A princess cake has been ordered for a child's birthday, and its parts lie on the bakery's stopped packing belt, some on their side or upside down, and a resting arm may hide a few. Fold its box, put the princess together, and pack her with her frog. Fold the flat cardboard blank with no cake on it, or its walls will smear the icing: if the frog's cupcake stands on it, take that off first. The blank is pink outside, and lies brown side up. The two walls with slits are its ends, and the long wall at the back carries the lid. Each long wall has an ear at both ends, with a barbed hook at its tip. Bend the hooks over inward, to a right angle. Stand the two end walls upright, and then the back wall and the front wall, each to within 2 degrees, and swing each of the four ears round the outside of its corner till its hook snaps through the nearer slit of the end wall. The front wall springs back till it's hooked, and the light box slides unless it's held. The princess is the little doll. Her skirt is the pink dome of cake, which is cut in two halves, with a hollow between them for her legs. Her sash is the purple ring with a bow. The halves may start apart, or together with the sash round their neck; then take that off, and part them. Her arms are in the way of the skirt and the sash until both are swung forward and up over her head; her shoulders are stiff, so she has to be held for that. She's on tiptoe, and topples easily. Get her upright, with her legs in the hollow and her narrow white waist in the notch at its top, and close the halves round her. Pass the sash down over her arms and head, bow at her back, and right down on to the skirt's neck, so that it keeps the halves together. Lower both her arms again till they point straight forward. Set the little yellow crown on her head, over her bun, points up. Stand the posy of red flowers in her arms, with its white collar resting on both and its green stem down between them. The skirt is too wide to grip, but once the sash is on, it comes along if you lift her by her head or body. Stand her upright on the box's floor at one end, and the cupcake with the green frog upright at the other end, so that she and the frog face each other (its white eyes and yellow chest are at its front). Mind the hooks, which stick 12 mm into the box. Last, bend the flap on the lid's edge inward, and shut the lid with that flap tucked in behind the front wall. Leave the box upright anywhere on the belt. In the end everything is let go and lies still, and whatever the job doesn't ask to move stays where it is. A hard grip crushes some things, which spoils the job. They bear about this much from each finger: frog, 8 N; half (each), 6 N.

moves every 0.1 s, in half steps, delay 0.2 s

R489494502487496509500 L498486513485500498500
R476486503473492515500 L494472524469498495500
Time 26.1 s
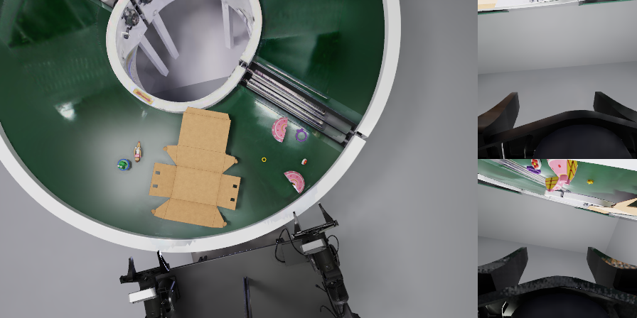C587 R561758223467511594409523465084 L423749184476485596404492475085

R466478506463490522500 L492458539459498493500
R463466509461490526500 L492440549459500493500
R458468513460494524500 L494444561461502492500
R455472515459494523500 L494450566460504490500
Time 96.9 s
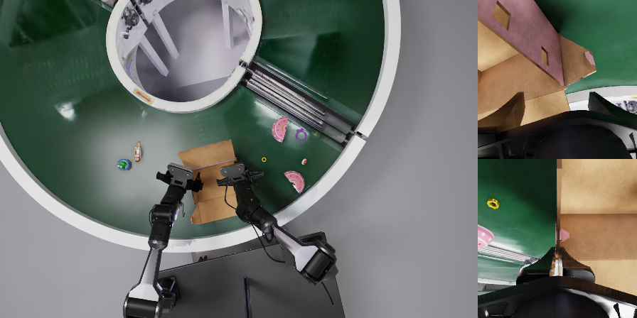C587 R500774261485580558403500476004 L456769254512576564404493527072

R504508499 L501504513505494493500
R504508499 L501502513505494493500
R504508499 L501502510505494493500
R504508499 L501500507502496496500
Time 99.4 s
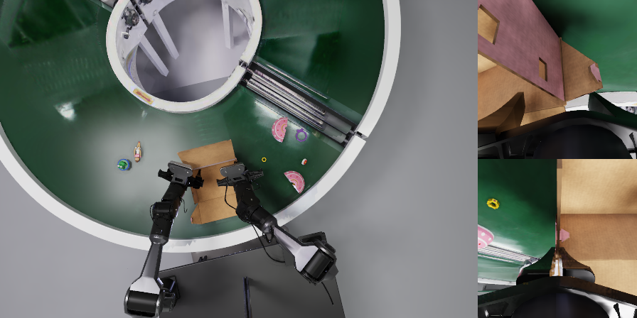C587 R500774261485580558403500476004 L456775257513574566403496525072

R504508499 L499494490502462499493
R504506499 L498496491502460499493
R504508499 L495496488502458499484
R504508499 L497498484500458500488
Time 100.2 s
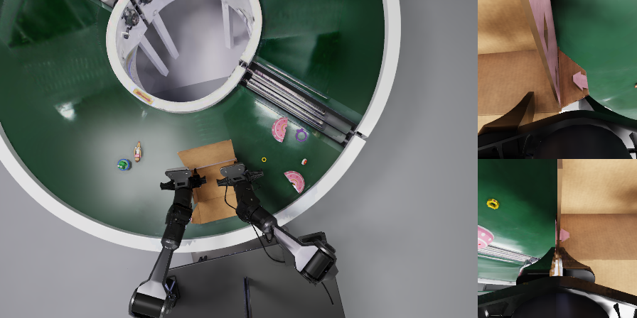C587 R500774261485580558403499476004 L454775254487574566401498483046

R503506500 L499500487500490506494
R504506499 L502500490498498507475
R504506499 L501500492499500508475
R504506499 L502500493499504508487
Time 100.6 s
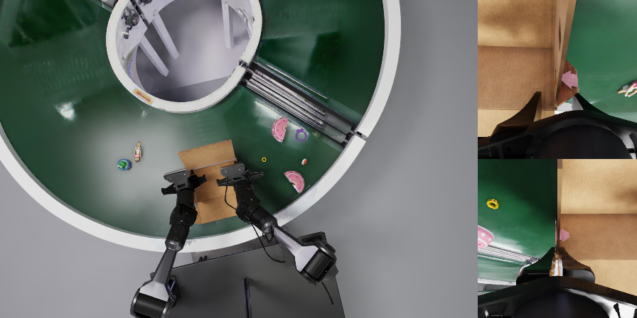C587 R500774261485580558403499476004 L454775252480574564404499470027

R504506499 L502500496501502507500
R506506500 L499500496499502508500
R506506500 L499500496500502506500
R504506499 L499500496
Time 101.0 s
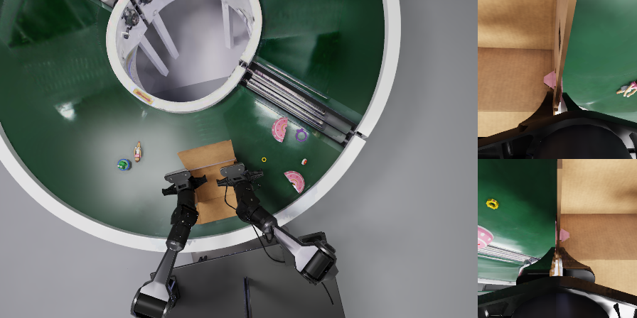C587 R499774261485580558403499475004 L454775252479574563405498470007

R504506499 L499500496500502503493
R506506500 L499500496498500501494
R506506500
R506506500
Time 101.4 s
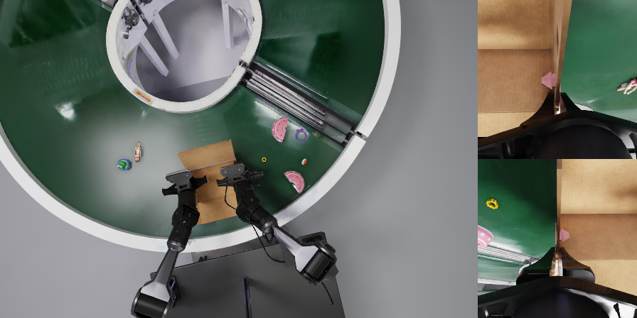C587 R499774261485580558403499475004 L454775252478574564404496472005

R506506500
R506506500 L499502498
R506506500 L499506498
R506506500 L499506498
R506506500 L499504498
R506506500 L499504498
R506506500 L499504498
R506506500 L499504498
R506506500 L499504498
R506506500 L499504498
R506506500 L497504500
R506506500
R506506500
R506506500
R504506499
R503506500
R503506500499500498534
R503504500499500498534
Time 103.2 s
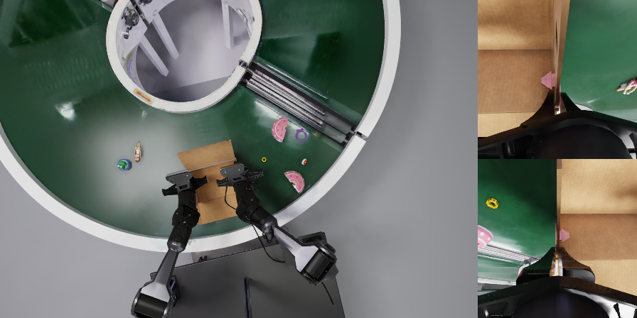C587 R499774261485580558403500475004 L454775251478574564404496472005

R500498500502500499524
R496474511507498502505 L501500502500506506496
R493464514508498503500 L501500502500506506496
R493466514510498502500 L501500502500506506496
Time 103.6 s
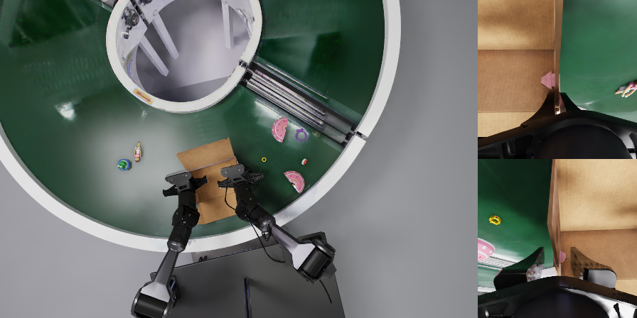C587 R501780259488583554403501476037 L454775251478574563405498469005

R496470511508498503500 L498500501500504503496
R498478507507498502500
R498486504 L498500501500504503496
R500478503
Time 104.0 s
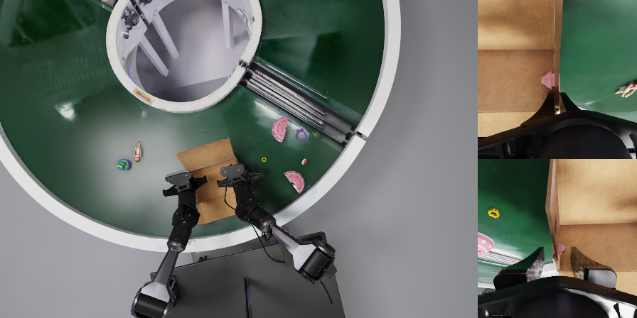C587 R500777260487581556403501476037 L454775251478574563405498469005

R498466501
R500444497500494497500
R502430493499488496500
R502420485499476490500
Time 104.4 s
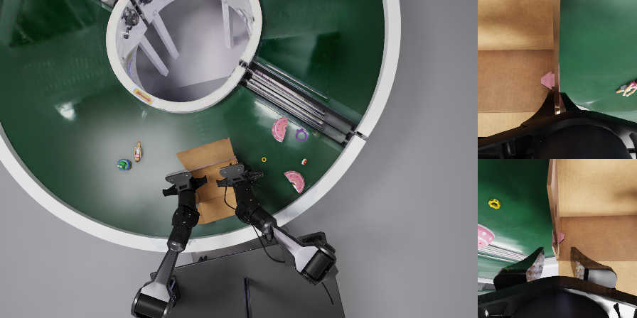C587 R500772261486580558403501475037 L454775251478574564404498470005

R502416477498464486500
R501422465498458483500
R499428453500454482500
R497446436500454482500
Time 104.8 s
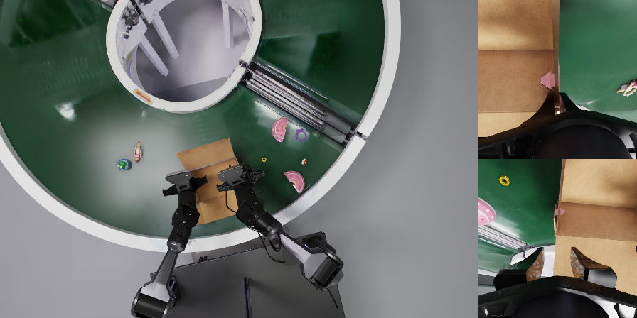C587 R499759259482581556408507461037 L454775251479574564404497471005

R491460423498452483500
R488482441499466490500
R486496435498466491506
R487508427498464489506
